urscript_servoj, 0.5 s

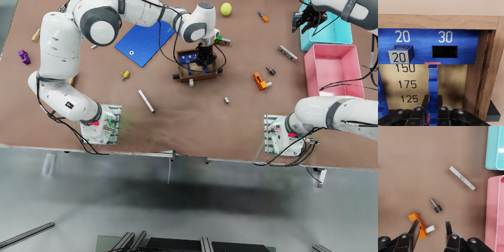R joints 5 -27 3 -143 2 117 8, 398 -465 290, 0 1 -100, 0 -100 -1, 38. L joints -32 44 -27 -94 1 129 -68, 325 -56 43, -26 -7 -96, 23 -97 1, 12. Camera -246 9 1035, 22 1 -98, 6 -100 0
servoj([0.0804, -0.4771, 0.0598, -2.4934, 0.0303, 2.0337, 0.1313]) # right
rq_move(141) # right
servoj([-0.5667, 0.7659, -0.4687, -1.6391, 0.0185, 2.2521, -1.1870]) # left
rq_move(219) # left

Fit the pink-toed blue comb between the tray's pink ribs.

rq_move(142) # right
servoj([-0.5770, 0.7684, -0.4683, -1.6327, 0.0699, 2.2498, -1.2210]) # left
rq_move(254) # left
